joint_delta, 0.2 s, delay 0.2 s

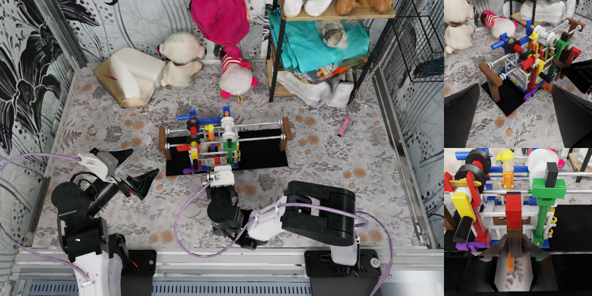R joints 77 110 42 65 72 4, 241 32 125, 100 10 -1, 10 -100 0, 16. L joints 16 15 16 1 55 -3, 211 222 234, 79 -62 2, -62 -79 0, 89. Camera -157 -10 963, 49 3 -87, 1 -100 -3

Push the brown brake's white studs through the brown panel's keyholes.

R496507511501509494484 L500500500500500500501
